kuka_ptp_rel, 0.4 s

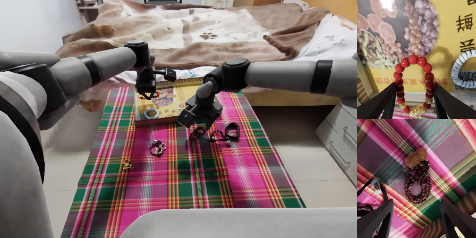R joints -66 31 -74 -96 -19 9 -75, 487 -23 41, 0 0 -100, 66 75 0, 56. L joints -60 28 -56 -72 -16 34 -68, 638 174 59, 18 0 -98, -98 -6 -18, 44. Torso joints 280. Base. Camera 65 62 489, 70 -1 -71, -1 -100 0

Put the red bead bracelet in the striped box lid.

R: PTP_REL {A1 2.59, A2 -1.85, A3 -1.10, A4 2.11, A5 -1.96, A6 0.33, A7 1.81}
R: GRIP(57.5)
L: PTP_REL {A1 3.29, A2 -2.02, A3 0.52, A4 3.13, A5 -1.63, A6 -1.49, A7 2.38}
L: GRIP(58.8)
